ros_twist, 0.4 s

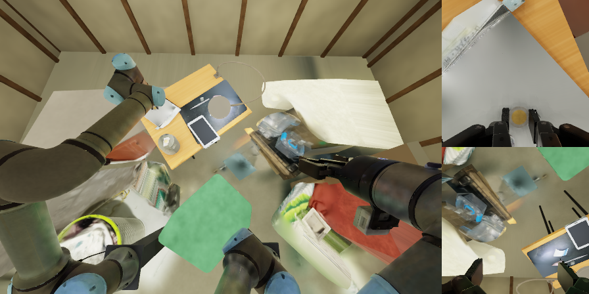R 373 -364 423, 47 1 -88, -1 100 0, 88. L 793 268 22, 0 0 -100, -17 99 0, 26. Camera 283 -106 789, 32 -2 -95, -1 -100 2

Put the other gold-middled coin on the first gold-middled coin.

right_twist: {linear: {x: 0.000, y: 0.000, z: 0.000}, angular: {x: 0.00, y: 0.00, z: 0.00}}
right_gripper: {position: 0.088}
left_twist: {linear: {x: -0.078, y: -0.039, z: 0.089}, angular: {x: 0.00, y: 0.00, z: 0.00}}
left_gripper: {position: 0.000}
